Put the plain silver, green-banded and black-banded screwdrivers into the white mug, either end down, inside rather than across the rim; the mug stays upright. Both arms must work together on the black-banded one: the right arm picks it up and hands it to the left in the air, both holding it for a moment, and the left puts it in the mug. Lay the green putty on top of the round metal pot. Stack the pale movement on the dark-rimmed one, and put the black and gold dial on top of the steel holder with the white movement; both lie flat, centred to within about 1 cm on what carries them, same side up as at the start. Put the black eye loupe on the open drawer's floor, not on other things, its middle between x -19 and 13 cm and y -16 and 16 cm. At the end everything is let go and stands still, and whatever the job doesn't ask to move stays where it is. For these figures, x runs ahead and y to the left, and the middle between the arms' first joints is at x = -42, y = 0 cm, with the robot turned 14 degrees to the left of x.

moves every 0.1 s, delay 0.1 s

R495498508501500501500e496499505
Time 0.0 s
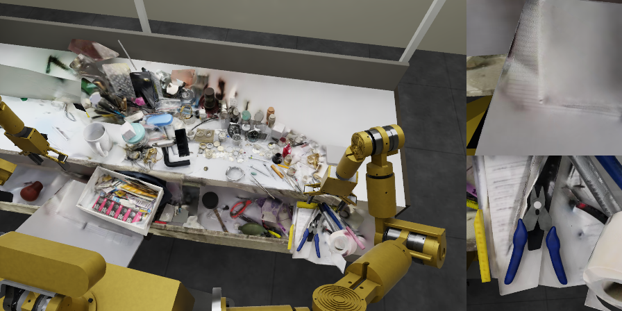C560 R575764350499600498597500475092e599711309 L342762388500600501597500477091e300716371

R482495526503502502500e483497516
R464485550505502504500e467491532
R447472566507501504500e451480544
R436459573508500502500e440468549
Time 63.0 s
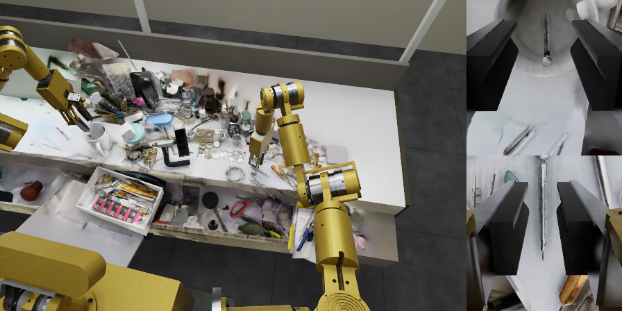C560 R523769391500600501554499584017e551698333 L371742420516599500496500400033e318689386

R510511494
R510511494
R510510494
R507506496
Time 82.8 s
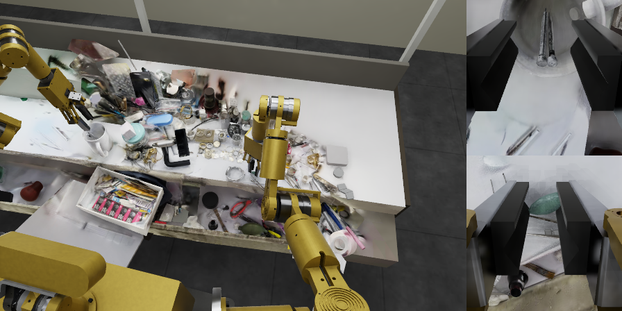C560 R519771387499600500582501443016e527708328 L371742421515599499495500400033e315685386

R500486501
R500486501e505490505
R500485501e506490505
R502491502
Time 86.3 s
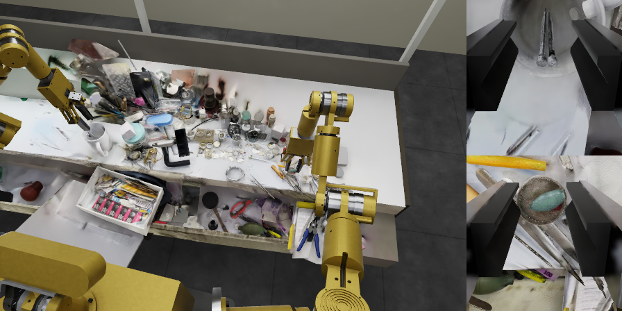C560 R554769388500600501599500484028e562706330 L371742421515599499495500400033e315685386

hold
R500494500
R500488500
R500491501
R500491501500500500520
R500489500500500500520
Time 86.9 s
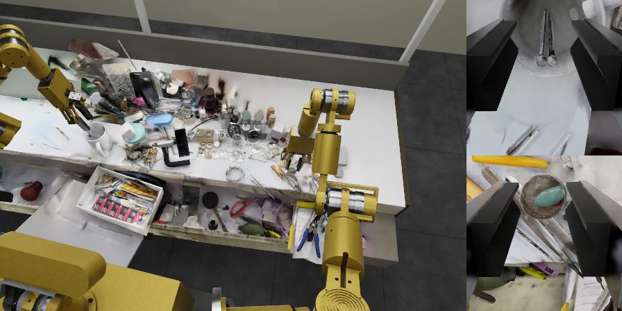C560 R553765388499600501599501484035e562704331 L371742421515599499495500400033e315685386

R500486501500500500513
R500486501
R499491501
R499498501
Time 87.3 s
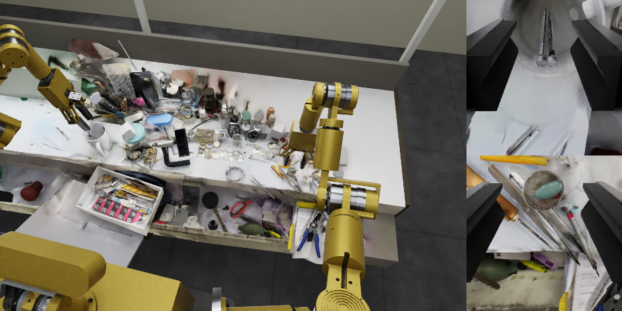C560 R553760388499600501599501483047e562702332 L371742421515599499495500400033e315685386

hold
hold
R499500501500499500500e500500500
R494500503501494500500e498499501
R488500506501487500500e496497501
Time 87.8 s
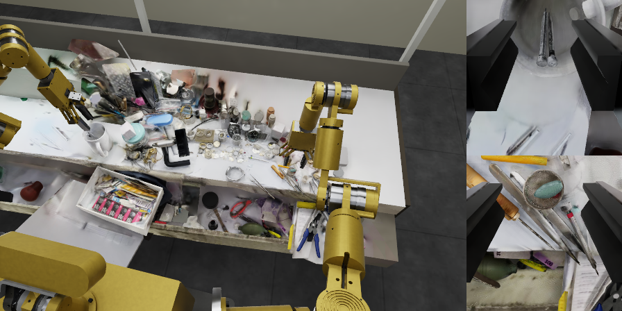C560 R553761388500600500599501487047e561701332 L371742421515599499495500400033e315685386

R482501509501481500500e493494503
R477501511502477500500e492493503
R473502512502473500500e491491503
R472502512502471500500e489489504
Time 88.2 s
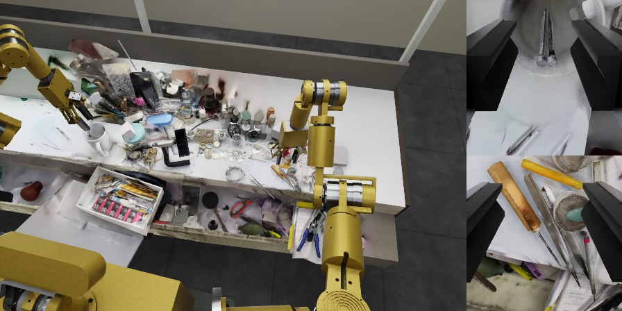C560 R545761393499600503599500516047e559699333 L371742421515599499495500400033e315685386

R470501513502469500500e488488504
R469502512502468499500e487486504
R469501511502468499500e488486504
R472501510503470499500e488487503
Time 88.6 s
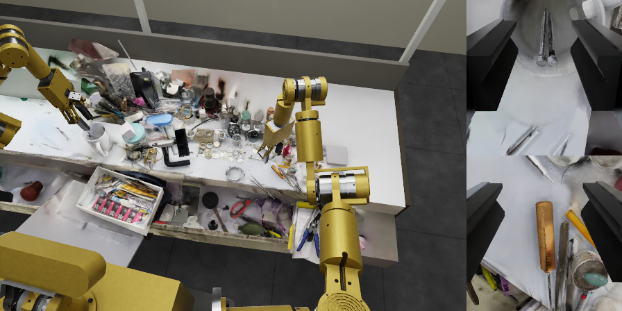C560 R531763398498600506576498565047e553694334 L371742421515599499495500400033e315685386

R474501510503471498500e489488502
R477502509502473498500e489487502
R480500508502476498500e490487502
R484500507502479498500e492490501
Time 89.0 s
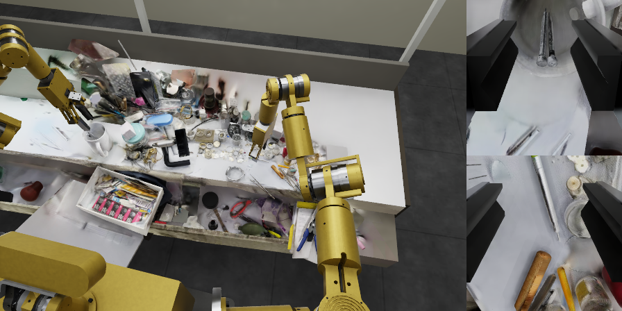C560 R521764402497600508544493590047e549689335 L371742421515599499495500400033e315685386

R488500506502484498500e494492501
R491500504502489499500e496494500
R495500503501493499500e498497500
Re498498500
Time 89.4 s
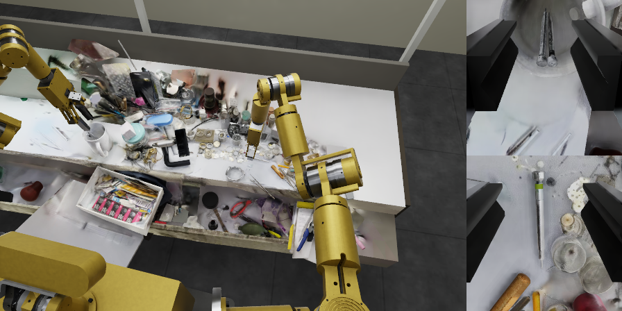C560 R517764404498599510526491596047e547687336 L371742421515599499495500400033e315685386

hold
hold
hold
hold
R502505499500500500468
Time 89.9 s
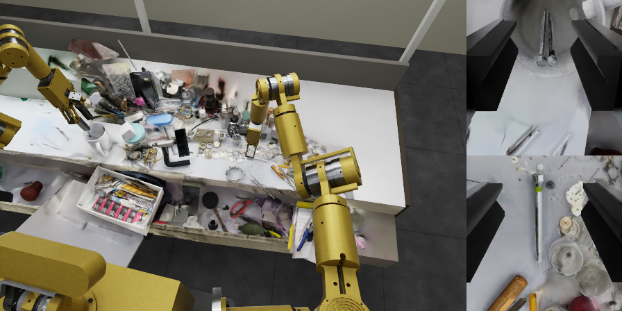C560 R517764404498599510526491596047e547686336 L371742421515599499495500400033e315685386

R504510499499500500468
R505513499499501500479
R504513498
R505513498
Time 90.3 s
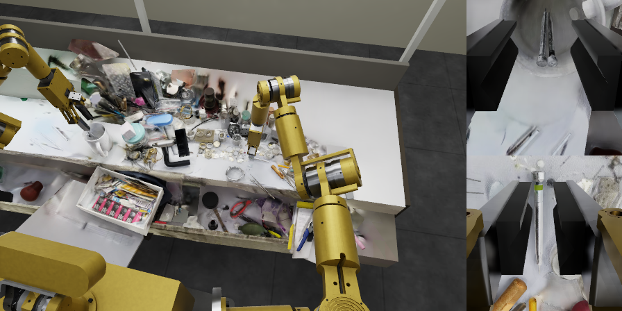C560 R518768404498599510526491596014e548688335 L371742421515599499495500400033e315685386

R505513499
R505513498
R505513498
R504510499e500503499
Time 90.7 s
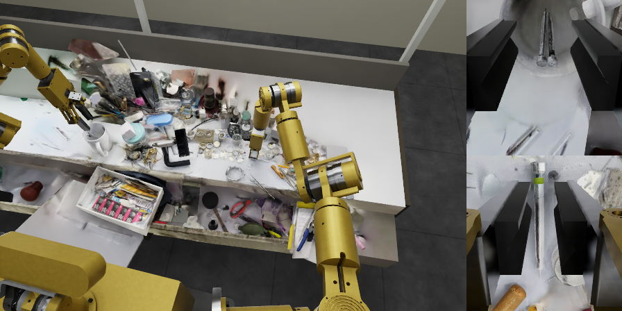C560 R520773404498599510526491596014e549692335 L371742421515599499495500400033e315685386

R502506499
R501504499
R501503499
R500502500499500500486
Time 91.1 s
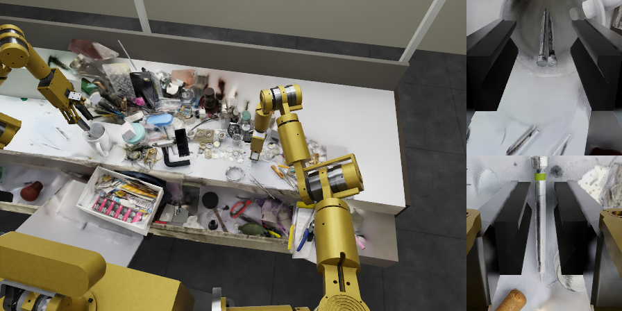C560 R520775403498600510526491596014e550693334 L371742421515599499495500400033e315685386

R500501500499501500486e496497501
R499500500500500500494
R500500500500500500495
R501500499500500500495
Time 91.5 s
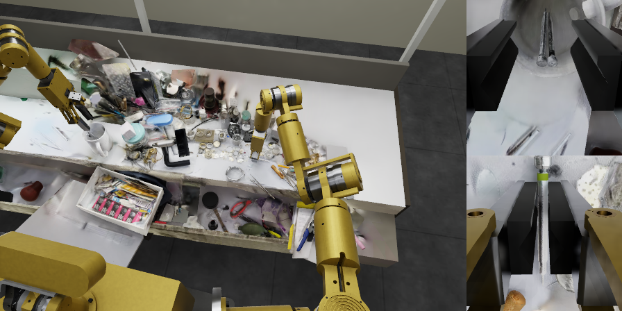C560 R521775404498600509526492596006e550692335 L371742421515599499495500400033e315685386

R500494500
R500489500
R500486500
R500485501
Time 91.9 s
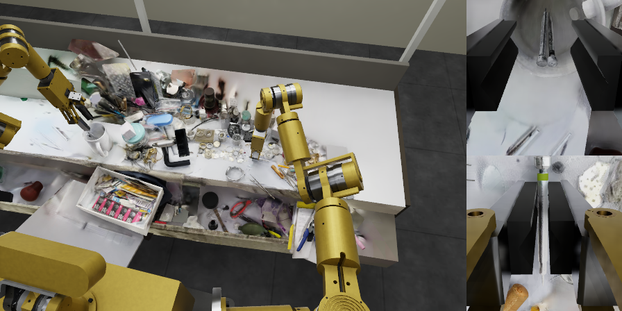C560 R521772403498600509526492596006e550691335 L371742421515599499495500400033e315685386

R500485501
R500485501
R500485501
R500485501
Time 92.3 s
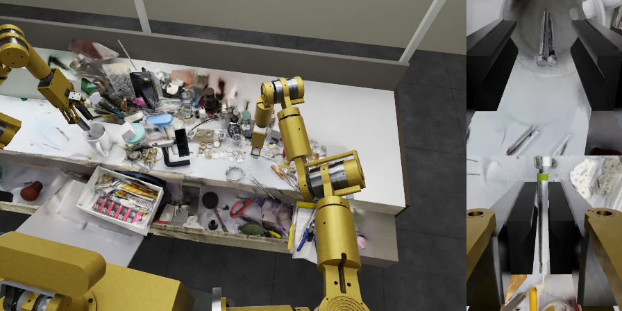C560 R521766403498600509526492596006e550688335 L371742421515599499495500400033e315685386

R500492501
R499497501
hold
hold
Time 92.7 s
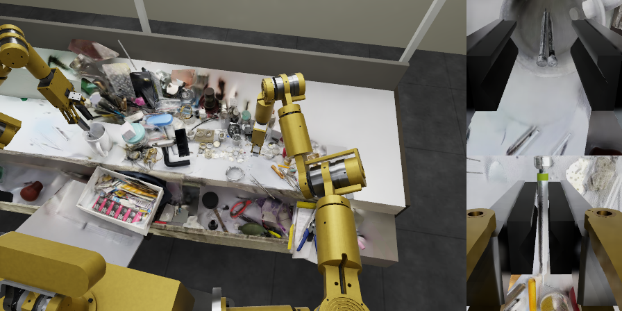C560 R521764403498600509526492596006e549687335 L371742421515599499495500400033e315685386

hold
R489498501501500503495e499502500
R459493504503500512495e500510499
R426482506505499523495e501520497
R407467503507499531495e503528495
R405451498507500535495e505534493
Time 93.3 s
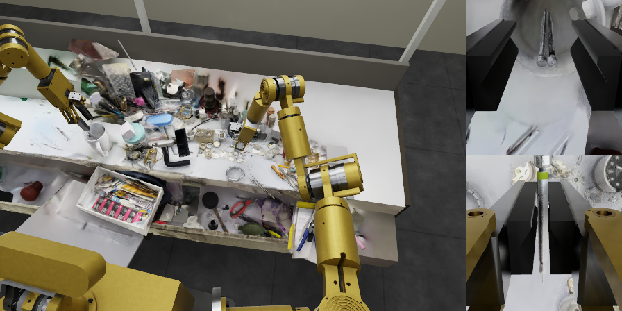C560 R492754406468593517528493596006e550693334 L371742421515599499495500400033e315685386

R419439492506500535495e505534491
R438435488505500531495e504530491
R459445487504500524495e504524492
R479466491502500514495e503515494
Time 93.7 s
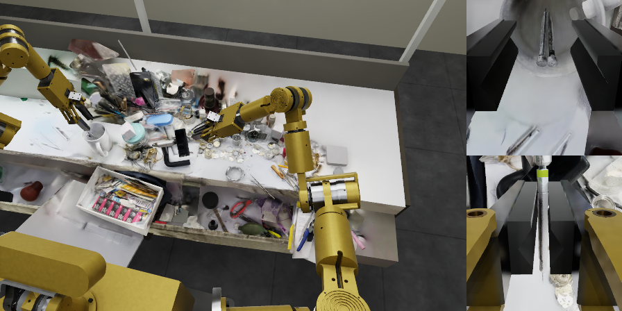C560 R464728401430568523530498595006e551704332 L371742421515599499495500400033e315685386

R494488496500500505495e501507498
hold
hold
hold
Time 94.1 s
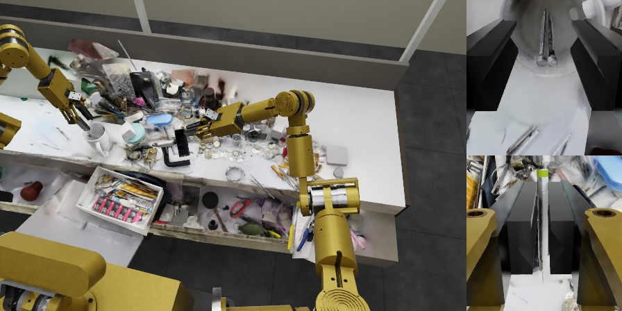C560 R463724401427564523530499595006e552706331 L371742421515599499495500400033e317685386

hold
L513498501500501497500e504501501
L547489502500504491500e520499504
L587478499500507484500e540496506
L619467491499510479500e557494505
L631461479497512477500e566492501
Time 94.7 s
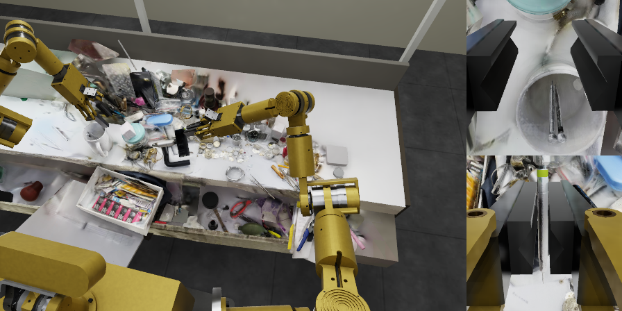C560 R463724401427564523530499595006e552706331 L403734420535593496487501401033e330683387

L633458467495513477500e569491496
L616462460495512481500e563491491
L592468460495509485500e551493490
L556481471497506491500e531496492
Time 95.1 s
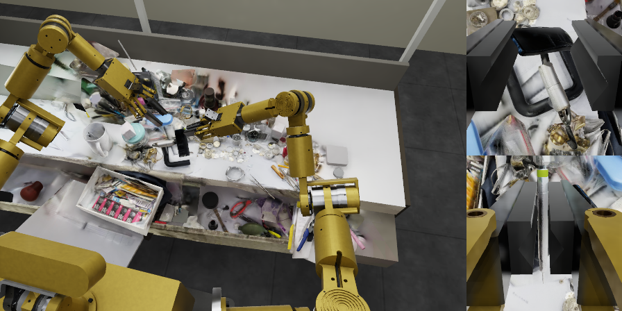C560 R463724401427564523530499595006e552706331 L451718406559579482471500404033e351680385

L522493486499503497500e513498496
L504499497
hold
hold
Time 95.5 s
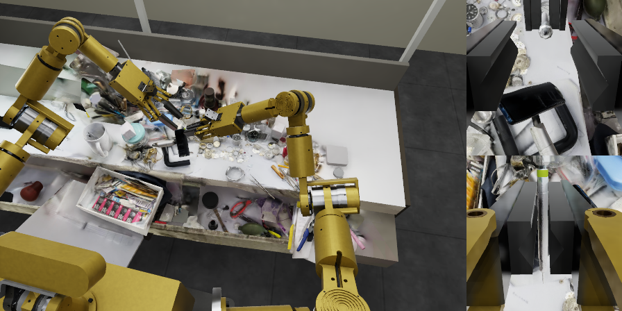C560 R463724401427564523530499595006e552706331 L456716403561577480469500405033e357680384

hold
L504506499e501504499
L512517495e504512498
L513520494e505515497
L506513495e503509498
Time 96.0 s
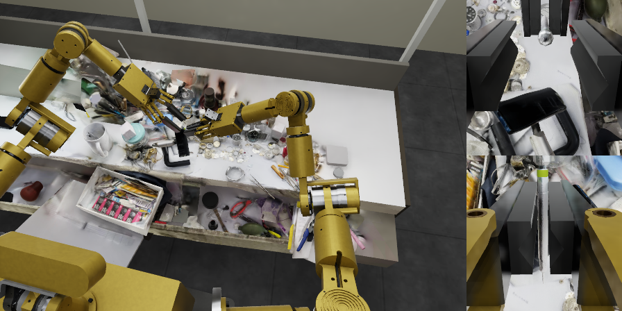C560 R463724401427564523530499595006e552706331 L459721402561577480469500405033e358682383

L501504498
hold
hold
hold
L500500500499500500467
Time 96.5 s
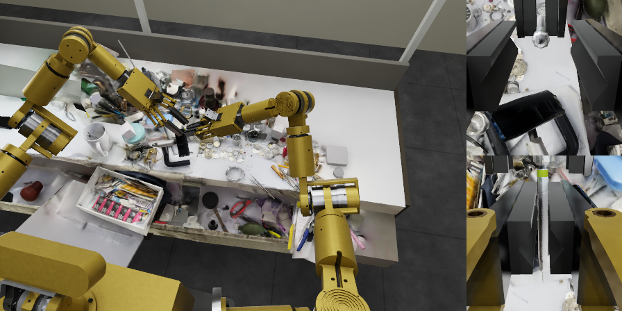C560 R463724401427564523530499595006e552706331 L460722401561577480469500405033e359684383

L500500500499500500467
L500499500500500500479
hold
hold
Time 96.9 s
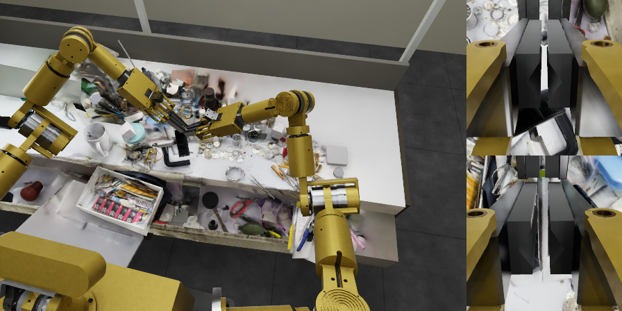C560 R462724401427564523530500595006e552706331 L460722402561577480469499405002e359683383

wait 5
R500500500500500500540
R500501500500500500540
R500501500500500500535
R500500500500500500516
hold
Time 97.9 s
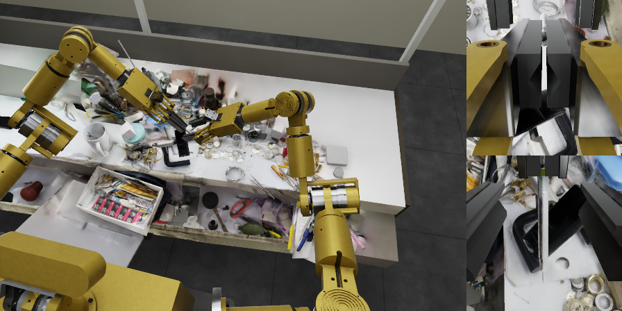C560 R462725400427564523530500595047e552706331 L460722402561577480469500405002e359683383

hold
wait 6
L489501505501499502498e494500502
L458501516503497507498e479495507
L418500530505494513498e460488512
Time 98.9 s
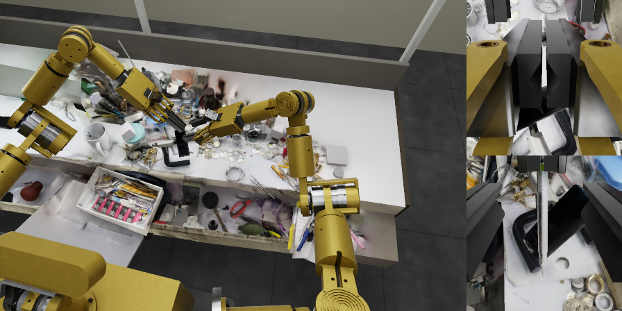C560 R462725400427564523530500595047e552706331 L456722403559578481470500405002e356683384

L386499538506491518499e445483512
L364498536506489521499e436481509
L355496528505487522499e433482504
L363496516503487521499e438485499
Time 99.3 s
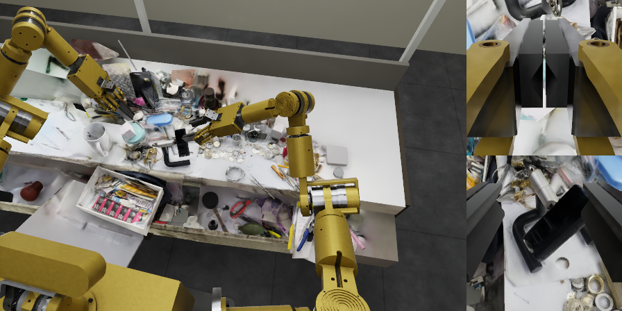C560 R462725400427564523530500595047e552706331 L399722416532595495484500401001e333676387

L391496507502489517500e451489495
L431496502501492511500e469493496
L472498501501497504500e487497498
L494499501
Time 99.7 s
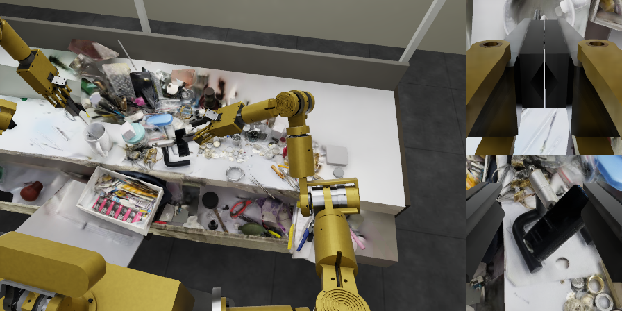C560 R462725400427564523530500595047e552706331 L368721418515599499495500400001e318673387

hold
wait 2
L504520503e496512499
L511563506500499500500e488536497
L512597499e481553492
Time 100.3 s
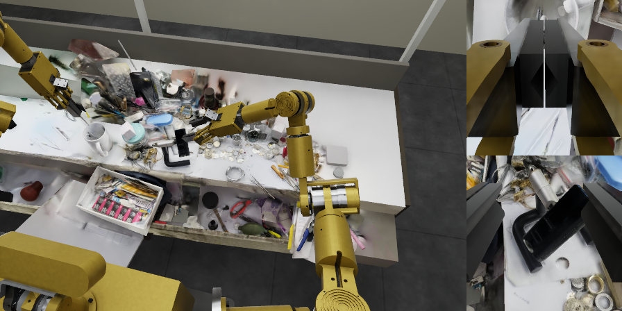C560 R462725400427564523530500595047e552706331 L371732420517599501495502400001e315678386

L505583490e482544490
L498542491e491521494
L497510496
hold
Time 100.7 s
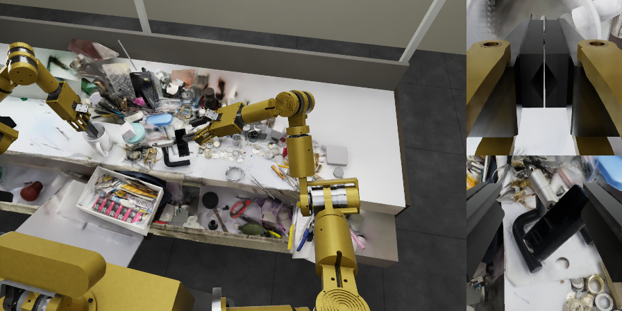C560 R462725400427564523530500595047e552706331 L373753417515599499495500400001e311690384

hold
hold
L500500500500500500517
L500500500500501500517
L500500500500501500514
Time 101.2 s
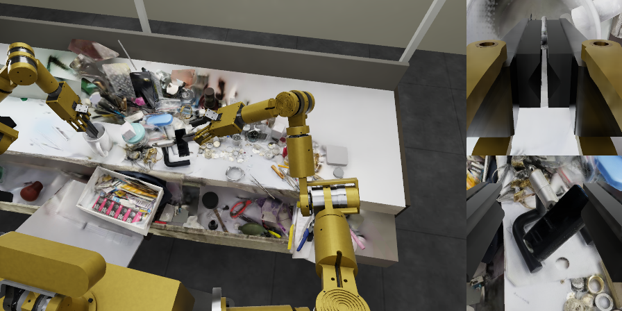C560 R462725400427564523530500595047e552706331 L373753417515599499495500400014e311690384

hold
hold
hold
hold
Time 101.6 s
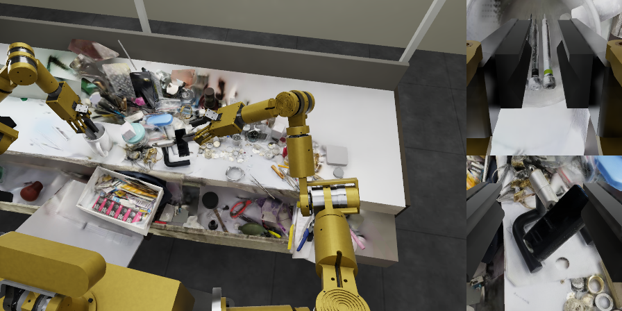C560 R462725400427564523530500595047e552706331 L373753417515599499495500400016e311690384

L499497500
L499493500
L499491501
L499491501
L499490501500500500518
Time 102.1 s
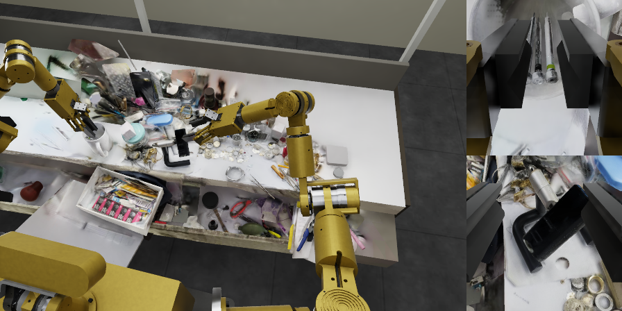C560 R462725400427564523530500595047e552706331 L372750418515599500495500400016e311688384

L499488501500500500518
L499487500500500499512
L499487500
L498487501
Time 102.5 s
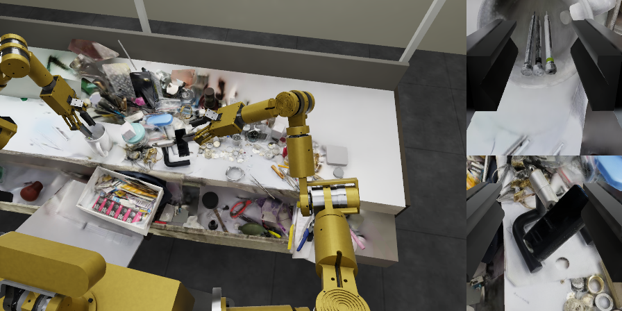C560 R462725400427564523530500595047e552706331 L372745418516599499495500400033e311686385

L498486501
L500492501
L501497501
hold
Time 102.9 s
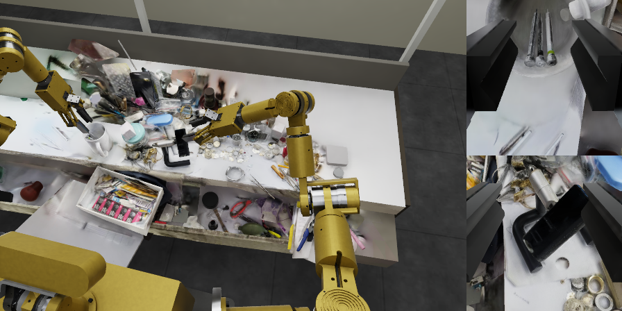C560 R462725400427564523530500595047e552706331 L371742418516599500495500400033e312684385

hold
hold
hold
hold
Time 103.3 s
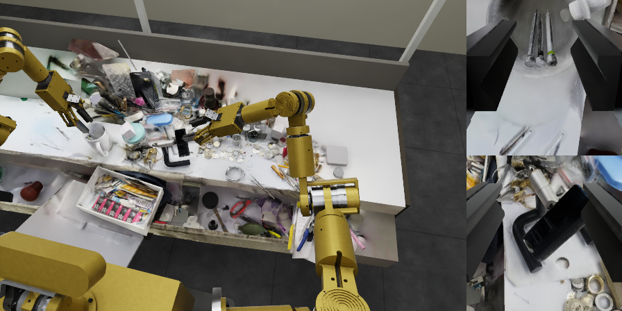C560 R462725400427564523530500595047e552706331 L371742418516599500495500400033e312684385

hold
hold
hold
hold
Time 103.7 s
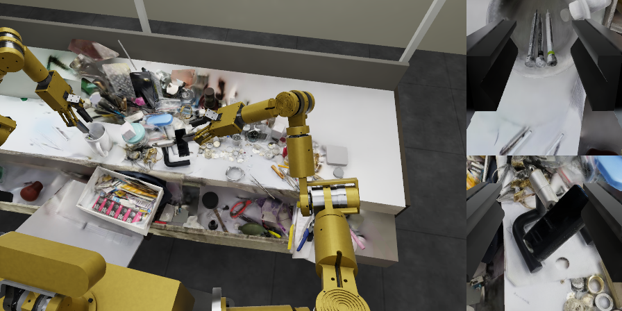C560 R462725400427564523530500595047e552706331 L371742418516599500495500400033e312684385

hold
hold
hold
hold
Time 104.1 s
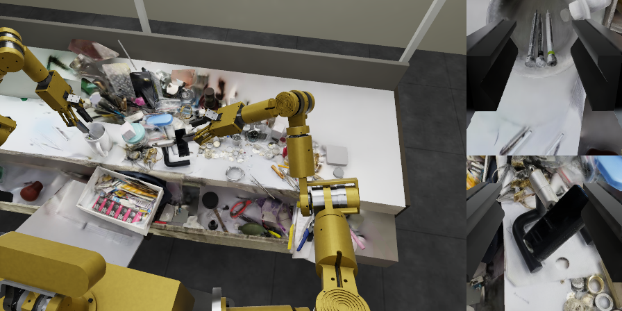C560 R462725400427564523530500595047e552706331 L371742418516599500495500400033e312684385

done
